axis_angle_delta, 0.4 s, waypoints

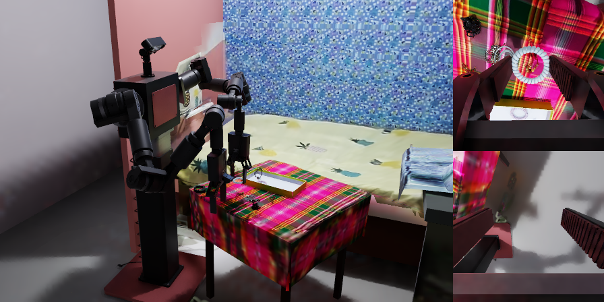R 451 -434 137, 2 0 -100, -1 -100 0, 86. L 410 -72 92, 0 -1 -100, -99 16 0, 51. Camera 930 -1681 847, -32 88 -34, 94 34 0

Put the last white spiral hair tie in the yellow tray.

right position: 0.0 0.0 0.0; rotation: -0.32 0.19 0.93 0.1
left position: 8.0 11.2 -2.1; rotation: -0.05 0.28 -0.96 3.1; gripper: 4.6
